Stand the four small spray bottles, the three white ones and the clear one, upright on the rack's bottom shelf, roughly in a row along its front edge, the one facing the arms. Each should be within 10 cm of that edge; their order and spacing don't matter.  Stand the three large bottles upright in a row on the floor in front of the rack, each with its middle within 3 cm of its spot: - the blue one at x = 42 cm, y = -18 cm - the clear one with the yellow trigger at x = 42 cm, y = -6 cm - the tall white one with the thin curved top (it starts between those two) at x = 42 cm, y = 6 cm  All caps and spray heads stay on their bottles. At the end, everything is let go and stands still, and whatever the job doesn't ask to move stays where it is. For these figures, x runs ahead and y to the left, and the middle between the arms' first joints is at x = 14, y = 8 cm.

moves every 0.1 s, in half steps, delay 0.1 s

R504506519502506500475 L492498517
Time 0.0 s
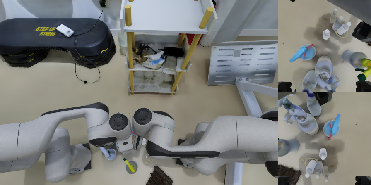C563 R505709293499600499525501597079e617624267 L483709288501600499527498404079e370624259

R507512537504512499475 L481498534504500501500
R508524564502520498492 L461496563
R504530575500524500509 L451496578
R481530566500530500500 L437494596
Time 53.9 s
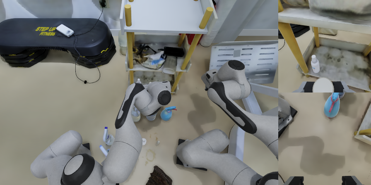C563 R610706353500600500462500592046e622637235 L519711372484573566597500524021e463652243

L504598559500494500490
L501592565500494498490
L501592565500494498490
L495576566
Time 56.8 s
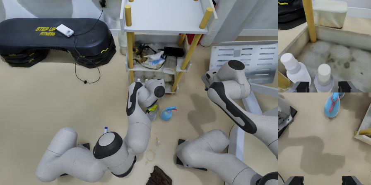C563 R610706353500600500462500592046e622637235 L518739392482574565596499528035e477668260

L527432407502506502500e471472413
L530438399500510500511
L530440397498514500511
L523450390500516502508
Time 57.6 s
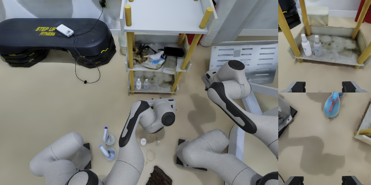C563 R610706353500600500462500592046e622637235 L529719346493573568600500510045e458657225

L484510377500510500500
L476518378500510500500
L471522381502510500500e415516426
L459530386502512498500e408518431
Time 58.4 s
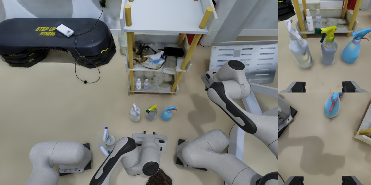C563 R610706353500600500462500592046e622637235 L514731294506574567599501490045e420659198

L462568436502506498500
L483566463
L495558477
L501536490
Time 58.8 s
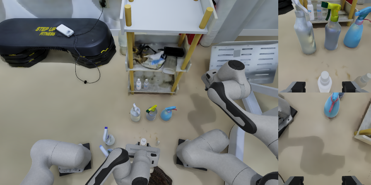C563 R610706353500600500462500592046e622637235 L509744284509573568599500487045e411662194

L503526494
L502510498
L502504500
hold
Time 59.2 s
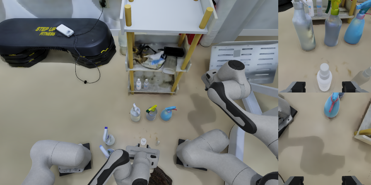C563 R610706353500600500462500592046e622637235 L509747283509573568599500487045e414663194

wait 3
L502516512
L503530523
L505546535
L507548537
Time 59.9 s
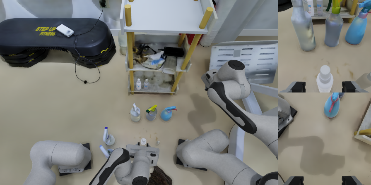C563 R610706353500600500462500592046e622637235 L509751286509573568599500488045e417664195

L508544531
L507538525
L504524515498502500493
L501516508498502500493
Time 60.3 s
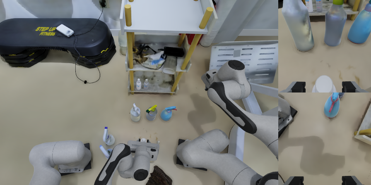C563 R610706353500600500462500592046e622637235 L510760293509573568599500487041e428666197

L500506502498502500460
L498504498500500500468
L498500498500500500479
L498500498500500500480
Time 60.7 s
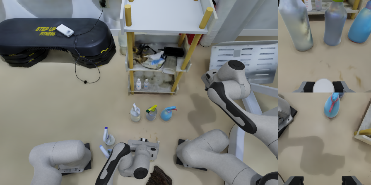C563 R610706353500600500462500592046e622637235 L510760294509573568599500487021e429666197

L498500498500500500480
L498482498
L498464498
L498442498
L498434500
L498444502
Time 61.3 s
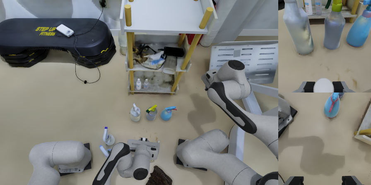C563 R610706353500600500462500592046e622637235 L510752293510573568599499487021e425664197

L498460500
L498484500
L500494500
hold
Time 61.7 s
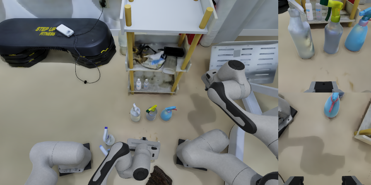C563 R610706353500600500462500592046e622637235 L510746293509573568599499487000e421661197

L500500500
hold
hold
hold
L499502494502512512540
